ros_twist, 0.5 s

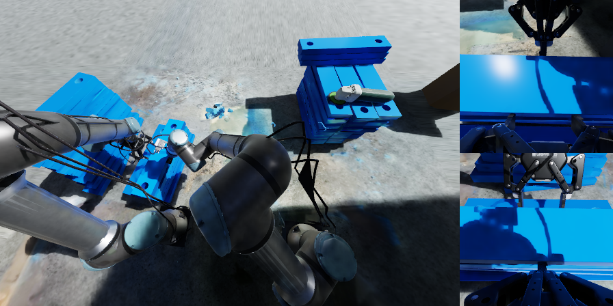R 357 416 188, 6 50 -86, 99 -12 0, 0. L 375 548 177, -7 -50 -86, -99 13 0, 88. Camera 73 -3 940, 41 9 -91, 11 -99 -5

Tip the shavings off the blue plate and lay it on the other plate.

right_twist: {linear: {x: -0.001, y: 0.002, z: -0.017}, angular: {x: 0.00, y: 0.00, z: 0.00}}
right_gripper: {position: 0.000}
left_twist: {linear: {x: -0.002, y: 0.002, z: -0.017}, angular: {x: 0.00, y: 0.00, z: 0.00}}
left_gripper: {position: 0.088}
